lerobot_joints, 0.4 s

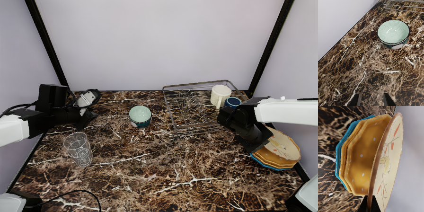R joints 34 90 56 -69 43 18, 241 -377 116, 23 -65 -72, 24 -68 69, 4. L joints -17 66 43 -12 8 32, 335 272 192, 72 -37 -58, -63 -69 -35, 32. Camera -179 20 667, 76 -1 -65, -1 -100 0
{"right_j1.pos": 34.1, "right_j2.pos": 89.9, "right_j3.pos": 56.2, "right_j4.pos": -68.6, "right_j5.pos": 42.5, "right_j6.pos": 18.4, "right_grip.pos": 5, "left_j1.pos": -16.7, "left_j2.pos": 65.9, "left_j3.pos": 42.9, "left_j4.pos": -12.2, "left_j5.pos": 8.2, "left_j6.pos": 31.6, "left_grip.pos": 34}

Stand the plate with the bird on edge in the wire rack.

{"right_j1.pos": 34.2, "right_j2.pos": 85.2, "right_j3.pos": 72.5, "right_j4.pos": -80.1, "right_j5.pos": 41.0, "right_j6.pos": 33.1, "right_grip.pos": 0, "left_j1.pos": -16.7, "left_j2.pos": 65.9, "left_j3.pos": 42.9, "left_j4.pos": -12.2, "left_j5.pos": 8.2, "left_j6.pos": 31.6, "left_grip.pos": 35}
